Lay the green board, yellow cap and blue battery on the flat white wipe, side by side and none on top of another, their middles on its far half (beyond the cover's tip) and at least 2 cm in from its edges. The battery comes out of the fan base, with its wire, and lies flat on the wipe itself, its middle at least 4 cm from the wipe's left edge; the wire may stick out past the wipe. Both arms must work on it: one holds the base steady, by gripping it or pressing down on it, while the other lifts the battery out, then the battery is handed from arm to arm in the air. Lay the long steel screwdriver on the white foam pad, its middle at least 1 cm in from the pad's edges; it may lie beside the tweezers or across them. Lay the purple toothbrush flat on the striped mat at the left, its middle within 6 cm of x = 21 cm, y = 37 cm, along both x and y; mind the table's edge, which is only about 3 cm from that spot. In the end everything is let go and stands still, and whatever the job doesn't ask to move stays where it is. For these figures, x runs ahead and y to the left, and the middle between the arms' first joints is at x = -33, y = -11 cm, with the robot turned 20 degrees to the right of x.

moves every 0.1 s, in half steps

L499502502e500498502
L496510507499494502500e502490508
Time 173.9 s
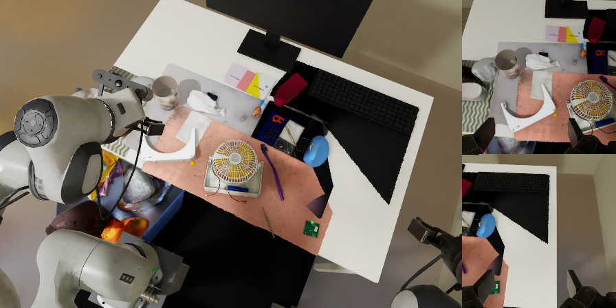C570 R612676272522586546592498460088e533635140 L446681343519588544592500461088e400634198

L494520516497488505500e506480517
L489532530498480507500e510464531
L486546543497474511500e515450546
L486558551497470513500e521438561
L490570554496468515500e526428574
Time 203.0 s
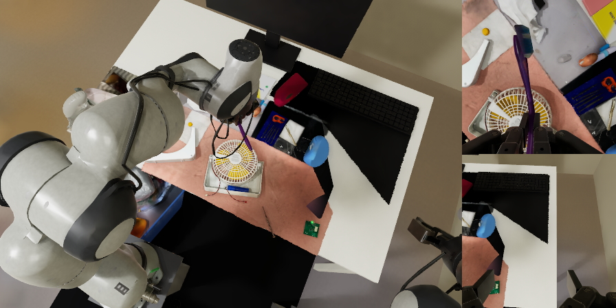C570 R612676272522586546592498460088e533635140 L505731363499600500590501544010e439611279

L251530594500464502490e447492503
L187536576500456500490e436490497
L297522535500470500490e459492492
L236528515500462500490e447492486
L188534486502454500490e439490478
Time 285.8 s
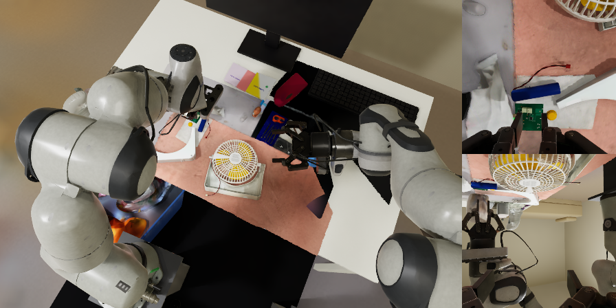C570 R528722338402517505495499400088e583628248 L468761386499600499454499411026e442620297

L506522523501506498500
L506522523501506498500
L504522524
L503522520
L501518514
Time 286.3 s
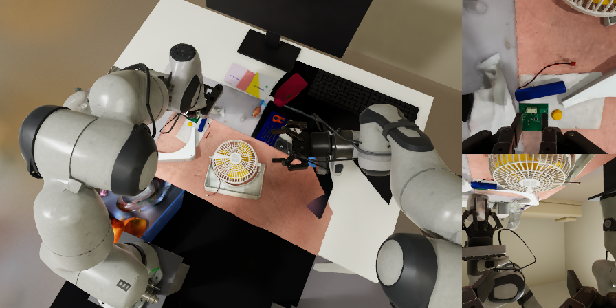C570 R528722338402517505495499400088e583628248 L469763388500600500451500413026e442621299

L502510508
L505502503
L504496499
L503492497
L501494496
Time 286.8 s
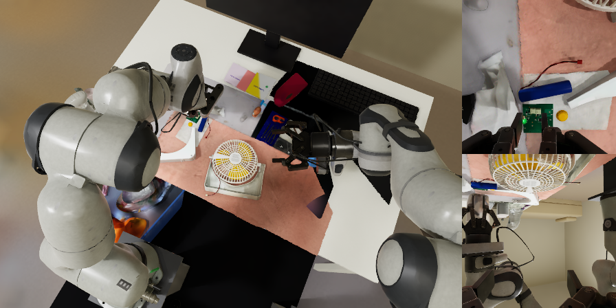C570 R528722338402517505495499400088e583628248 L469765390500600500451500413026e442623301

L501494494
L501494494
L501494494
L501494494
L501494494
L501494494
L498510492
L498522490
L496532491
L497534495
L500536500
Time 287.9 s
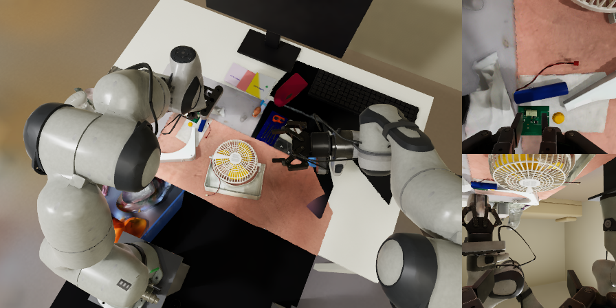C570 R528722338402517505495499400088e583628248 L469766388500600500451500413026e442623301

L501538504
L501540506
L501540506
L501538506
L501534506
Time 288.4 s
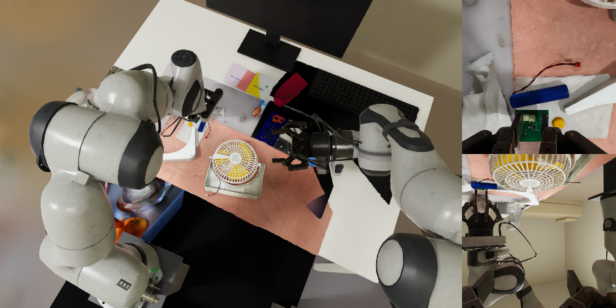C570 R528722338402517505495499400088e583628248 L468769388500600500451500413026e443624303

L502530508
L502526508
L502522508
L502520508
L502520508
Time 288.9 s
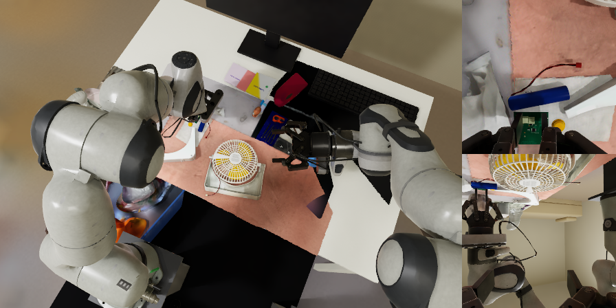C570 R528722338402517505495499400088e583628248 L469771388500600500451500413026e444625303

L502520508
L500518508
L499514506
L499508506
L501508506
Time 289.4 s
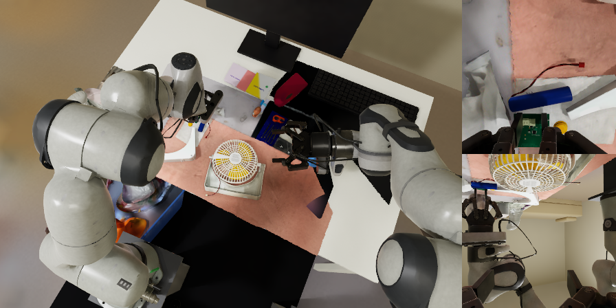C570 R528722338402517505495499400088e583628248 L469772388500600500451500413026e444625304

L501508504
L500508502
L500508502
hold
hold
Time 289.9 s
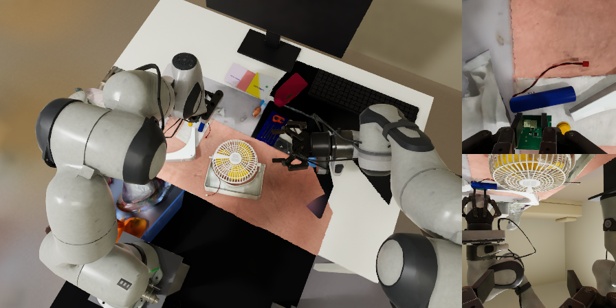C570 R528722338402517505495499400088e583628248 L469773389500600500451500413026e444626305

hold
hold
L500498498500500500474
L500498498500500500474
L500498498500500500476
L499500494498500500483
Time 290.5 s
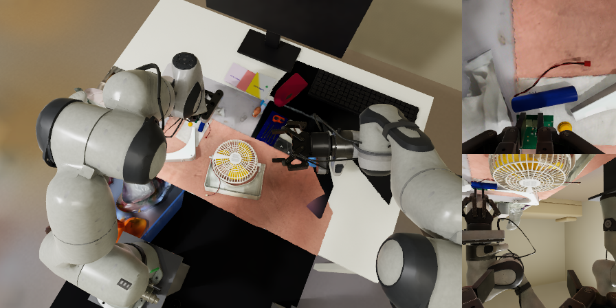C570 R528722338402517505495499400088e583628248 L469773389500600500451500413017e444627305

L499498494498500500483
L499498494498500500483
L499498494
L499498494
L499498494
L499498494
L499498494
L496498493
L496498491
L496498491
L496498491
L496498491
L496498491
L496498491
L496498491
L496498493
L496498493
L497498495
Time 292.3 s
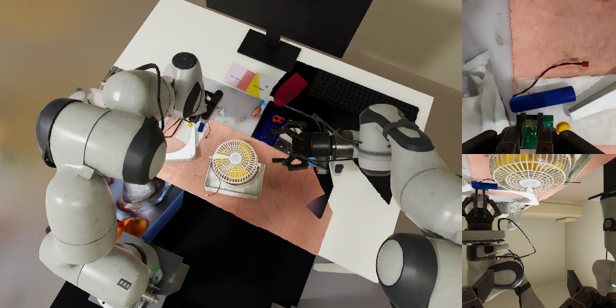C570 R528722338402517505495499400088e583628248 L469773389500600499451500413017e444626305

L497498495
hold
hold
hold
L501498506
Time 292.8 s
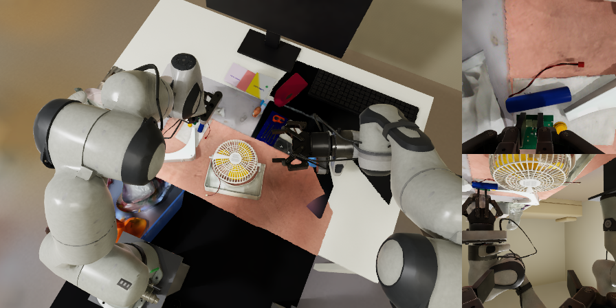C570 R528722338402517505495499400088e583628248 L468773387500600499451499413017e444626305

L501498506
L501498506
L501498506
L501498506
L501498506
L501498506
L501498506
L501498506
L501498506
L501498506
L501498506
L501498506
L501498506
L501498504
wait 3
L502500501
L504502501
L504502501
L502502501
L502502501500500500514
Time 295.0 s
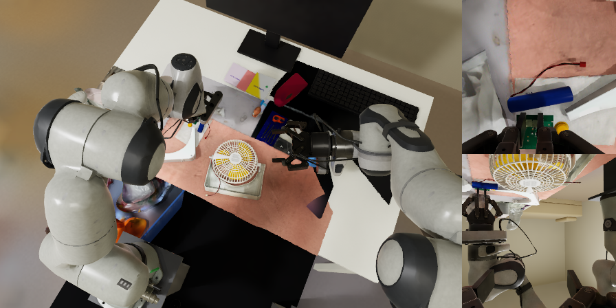C570 R528722338402517505495499400088e583628248 L468773388500600500451500413017e444626305

L502502501500500500509
L502502501500500500509
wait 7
L500476500
L500452500
L497420497500500500540
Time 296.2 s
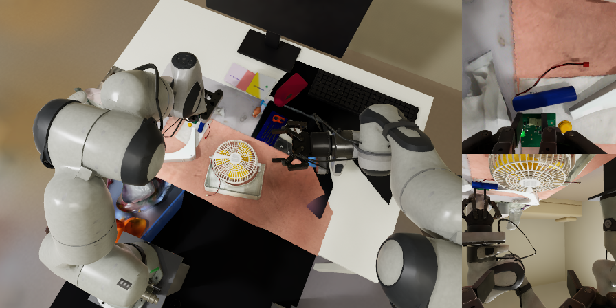C570 R528722338402517505495499400088e583628248 L469771389501600501451501413027e443625304

L493394489499500502540
L485376479499500502540
L474370471497500503540
L464374463497498505532
L456382455497498505519
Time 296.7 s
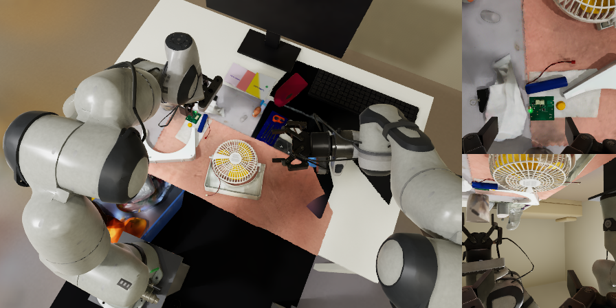C570 R528722338402517505495499400088e583628248 L469751390502600501450502414085e438618295

L460418456499496504506
L470452460
L477482466497496505500
L481496472497496505500
L482500478497496505500
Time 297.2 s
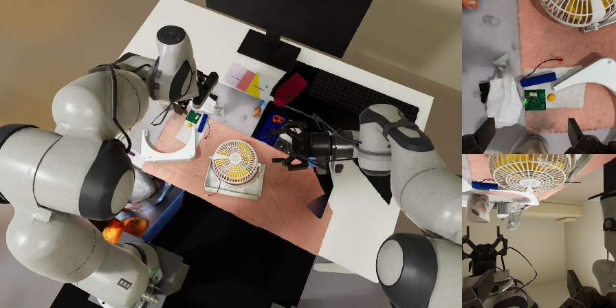C570 R528722338402517505495499400088e583628248 L466744387502600501450502413087e435614288

L485496481497498505500
L487494482
L491490488
L496490491
L499494494
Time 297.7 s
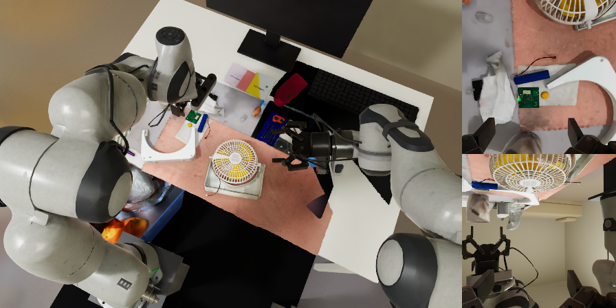C570 R528722338402517505495499400088e583628248 L464743385500600500451500413087e434613287

L503498497
L504502499
L504504501
L503504503
L501502504
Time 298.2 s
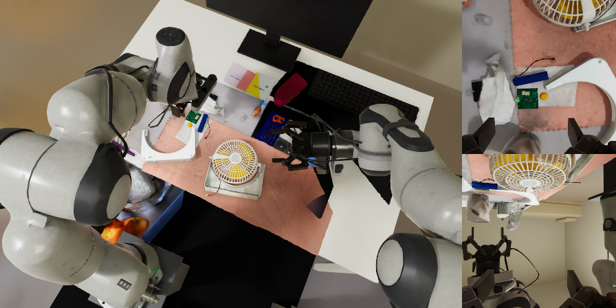C570 R528722338402517505495499400088e583628248 L465743384500600500451500413087e434613286

L499502504
L499502504
L501502504
L501502504
L501502504
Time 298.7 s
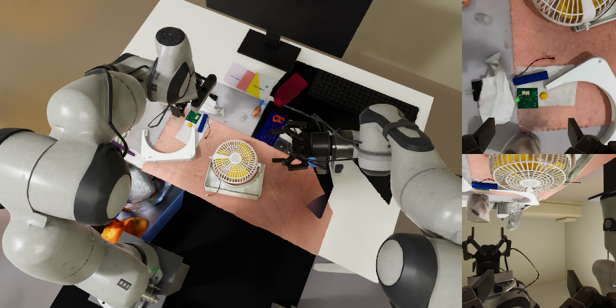C570 R528722338402517505495499400088e583628248 L464743384500600500451500413087e434613286

L501502504
L501502504
L501502504
L501502504
L501502504
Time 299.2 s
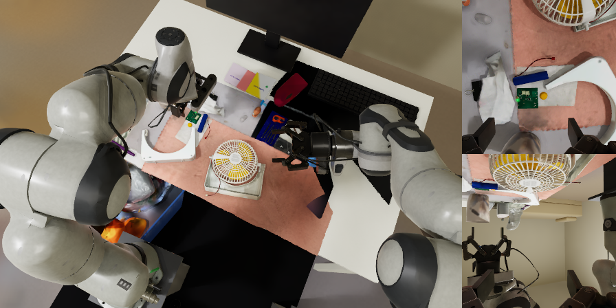C570 R528722338402517505495499400088e583628248 L464743384500600500451500413087e434613286

L501502504
L501502504
L501502504
L501502504
L501502504
done
